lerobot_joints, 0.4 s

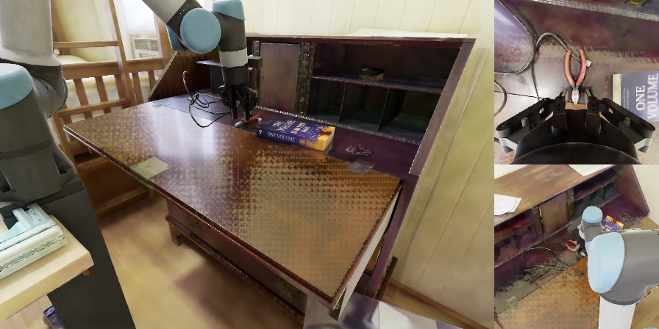R joints -209 -76 122 -144 -84 -39, 520 -108 35, 17 3 -99, 17 -98 0, 36. Camera -31 -644 271, 65 60 -47, 68 -74 0
{"j1.pos": -209.4, "j2.pos": -75.6, "j3.pos": 122.4, "j4.pos": -144.5, "j5.pos": -83.6, "j6.pos": -39.0, "grip.pos": 42}

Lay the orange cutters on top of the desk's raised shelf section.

{"j1.pos": -209.3, "j2.pos": -74.0, "j3.pos": 123.1, "j4.pos": -146.8, "j5.pos": -83.6, "j6.pos": -39.0, "grip.pos": 42}
